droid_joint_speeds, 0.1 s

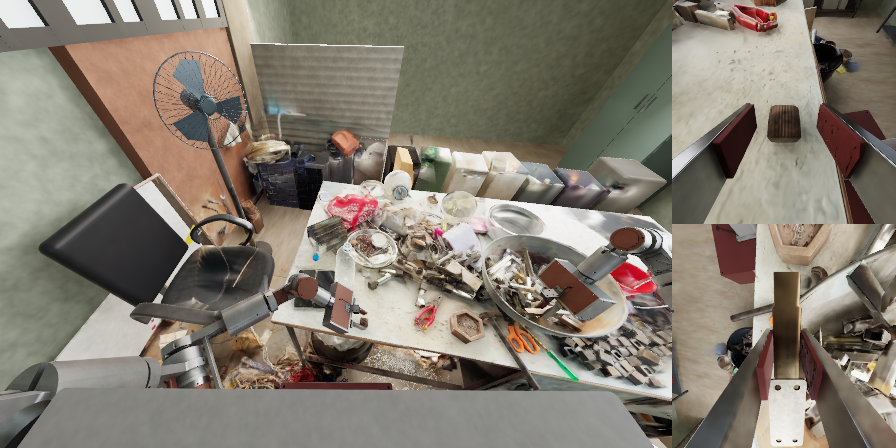R joints 138 -26 -125 -69 78 109 -89, 363 -655 177, -18 19 -97, 98 -6 -19, 20. L joints -108 -98 146 -67 -53 53 62, 388 -97 39, -13 -75 -64, -99 17 1, 50. Torso joints 224. Base. Camera 62 0 863, 71 0 -70, 1 -100 0

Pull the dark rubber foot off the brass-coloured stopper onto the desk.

[0.28, 0.00, -0.15, 0.92, -0.28, 0.03, -0.84, 1.00, 0.00, 0.24, 0.03, -0.59, 0.07, 0.23, -0.35, 0.40, 0.000, 0.000, 0.000, 0.00]
